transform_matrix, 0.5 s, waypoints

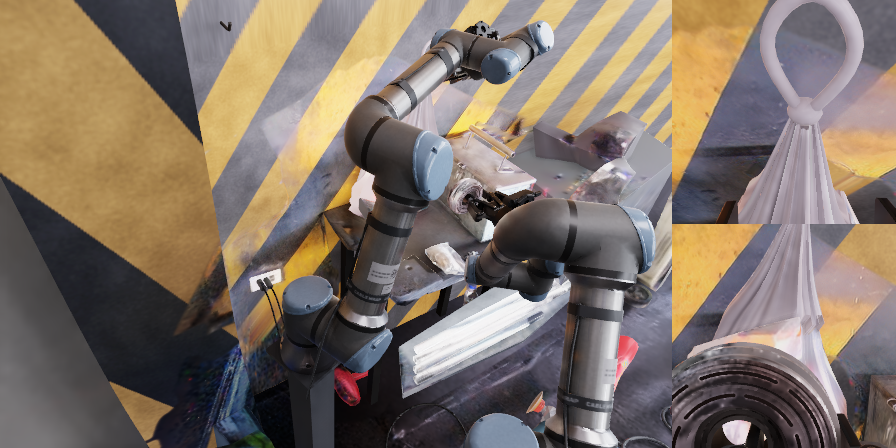R 565 170 230, 27 96 0, 96 -27 -1, 44. L 658 384 464, 0 80 -60, 97 -15 -19, 79. Camera -487 -323 1041, 55 54 -64, 70 -71 0
right matrix: 0.006 0.962 0.272 0.565 -0.002 -0.272 0.962 0.170 1.000 -0.007 0.001 0.230; gripper: 0.044
left matrix: 0.244 0.970 0.003 0.658 0.581 -0.149 0.800 0.384 0.776 -0.194 -0.600 0.464; gripper: 0.079

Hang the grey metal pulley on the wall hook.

right matrix: 0.006 0.962 0.271 0.565 -0.004 -0.271 0.962 0.170 1.000 -0.007 0.002 0.230; gripper: 0.004
left matrix: 0.814 0.553 0.175 0.586 0.421 -0.772 0.477 0.243 0.399 -0.314 -0.861 0.422
